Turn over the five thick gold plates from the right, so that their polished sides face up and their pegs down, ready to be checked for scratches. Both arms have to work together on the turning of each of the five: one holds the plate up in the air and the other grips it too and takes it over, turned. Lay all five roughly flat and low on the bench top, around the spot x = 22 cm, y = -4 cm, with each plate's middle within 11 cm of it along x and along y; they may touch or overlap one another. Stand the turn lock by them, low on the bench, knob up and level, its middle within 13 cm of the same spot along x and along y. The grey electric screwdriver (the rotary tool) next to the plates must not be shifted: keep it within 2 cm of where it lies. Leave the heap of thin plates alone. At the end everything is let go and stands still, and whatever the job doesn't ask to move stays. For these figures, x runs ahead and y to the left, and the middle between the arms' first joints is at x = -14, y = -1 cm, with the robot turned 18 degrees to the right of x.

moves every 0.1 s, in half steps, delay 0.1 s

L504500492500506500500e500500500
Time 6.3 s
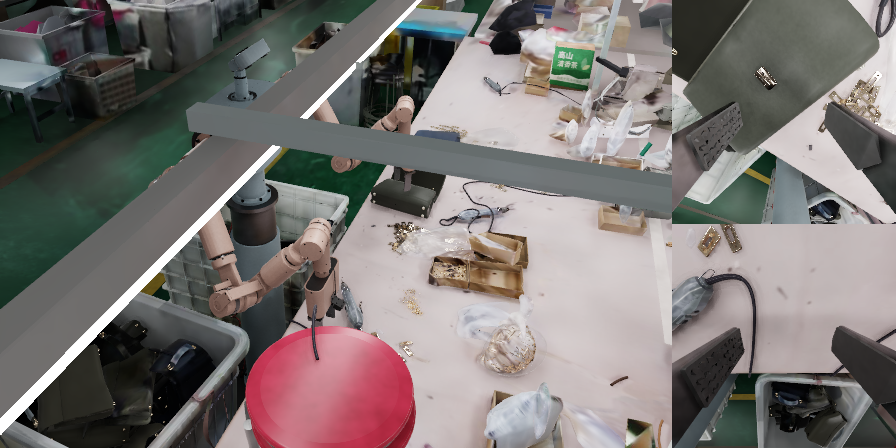C535 R496794548503600500467501406082e445761545 L566795744503600500536499407082e516762737

R502500495 L514496474501524497500e502498499
R502500495 L525494444504546492500e502498495
L529494413503568490500e502498493
L521498386505584490500e501496491
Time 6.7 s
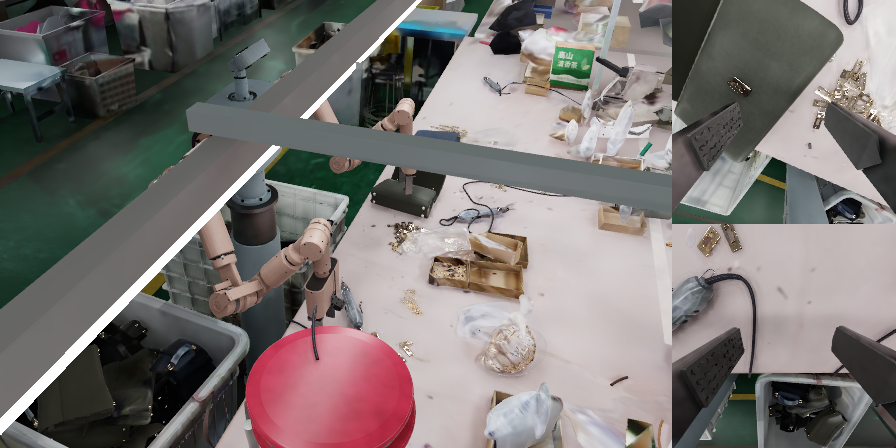C535 R496794548503600500467501406082e445761545 L569794734506600500511499401082e517762736

L507502364505596490500e500496487
L483508347506606494500e501494485
L458516341507610495500e500492483
L432526346508610497500e498494482
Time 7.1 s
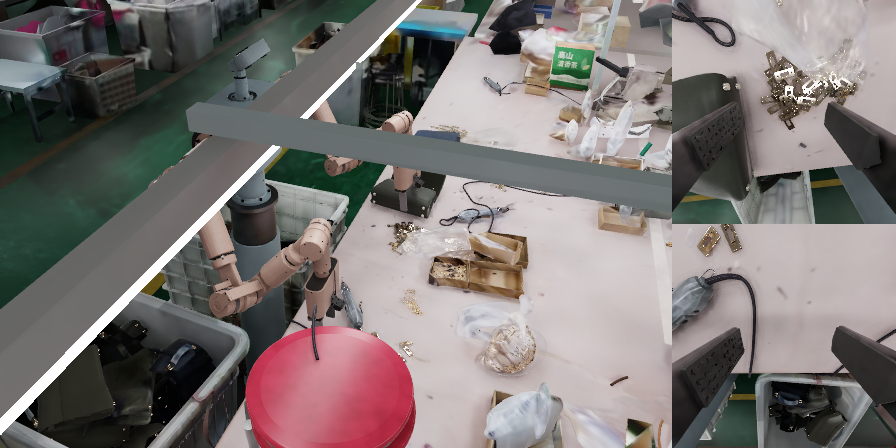C535 R496794548503600500467501406082e445761545 L568795703511599496440503420082e516761733

L410536360509606501500e497494480
L394542383512600504500e494492479
L391546407510590505500e495494480
L395546431509578507500e494496483
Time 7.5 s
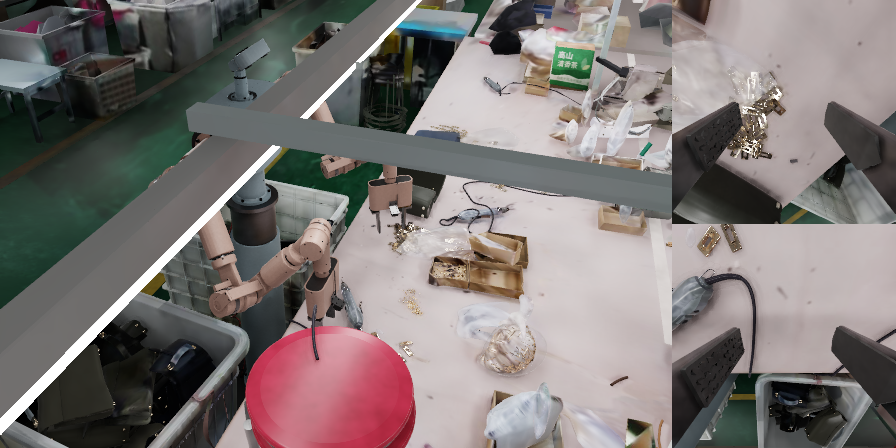C535 R496794548503600500467501406082e445761545 L548802674506600495401505486082e515759729

L408542456511564507500e495496485
L431532474508546506500e496496489
L462520488505526502500e499498496
L489508500502508499500e501500502
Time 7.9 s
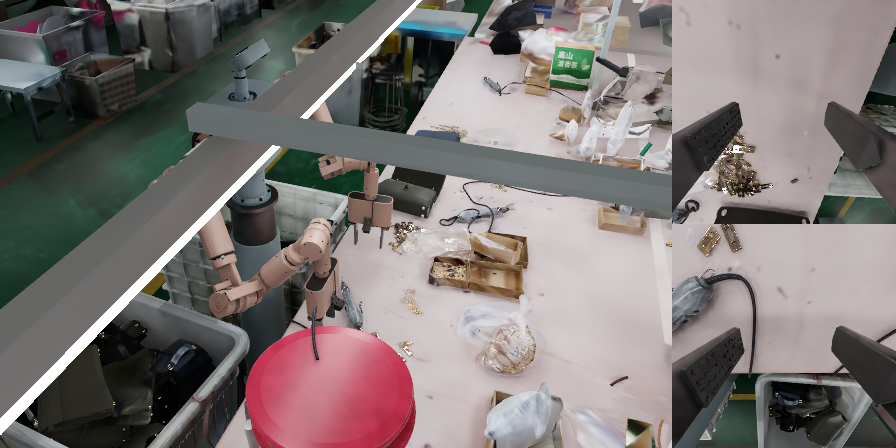C535 R496794548503600500467501406082e445761545 L530810665500600499404500528082e514758726

L501502504
L504502505
L504502505
L504500505
L503500503
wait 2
R510502503502506499500e504500505
R534508507503520497500e517500519
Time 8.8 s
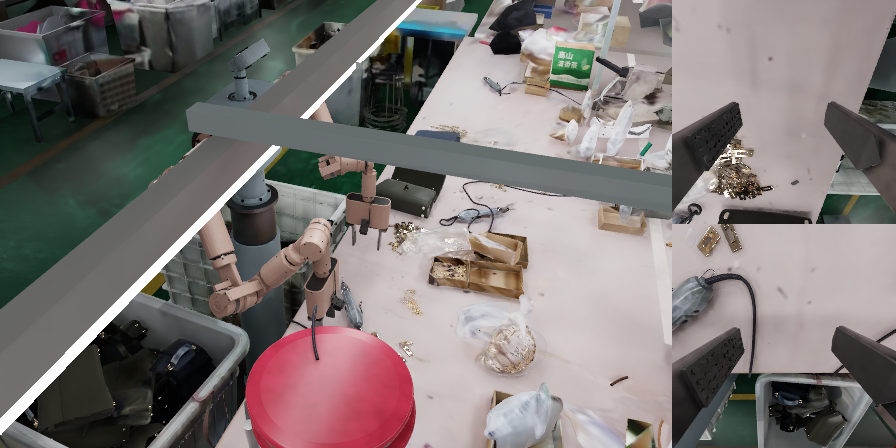C535 R496794548503600500466501406082e445761546 L529810665500600500405500530082e514759726

R564516513507536495500e534498537
R585524518509550497500e547496553
R597532527510558499500e556490567
R598540535509560501500e559486575
